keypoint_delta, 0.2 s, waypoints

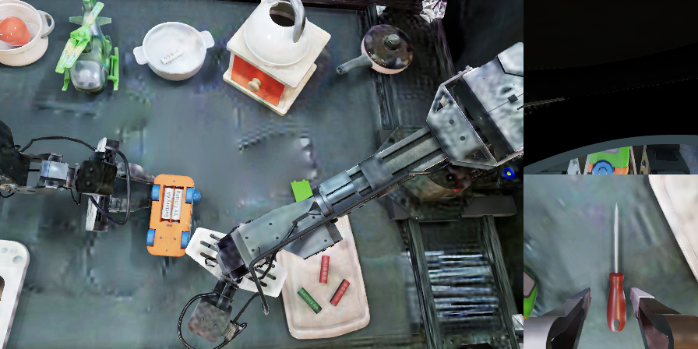R 65 684 87, -4 100 -1, 90 3 -43, 40. L -70 699 214, 91 41 3, 4 -16 99, 22. Camera 713, 16 92 35, 99 -17 0

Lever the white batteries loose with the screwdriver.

R502517500509502501501500505 L500500500499503479501496522
